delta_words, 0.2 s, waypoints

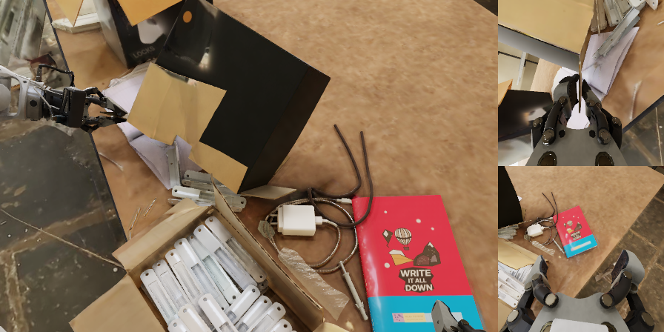R 270 454 117, 32 57 75, 92 -2 -38, 121. L -267 619 584, 92 37 11, -21 72 -66, 3. Camera 714, 0 81 59, 100 0 0

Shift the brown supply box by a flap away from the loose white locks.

L right 5 down 3 away 7 tipright 1 close 3
